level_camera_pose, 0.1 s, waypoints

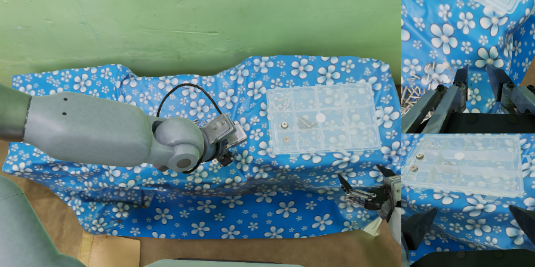R 334 767 146, -20 59 78, 97 3 23, 101. L 22 782 210, 37 91 19, 47 0 -88, 26. Camera 873, -9 95 31, 100 9 0
R584692286480559578597503523101 L506695302537591519547500412026

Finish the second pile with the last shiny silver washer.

L494704300536591519547500412027
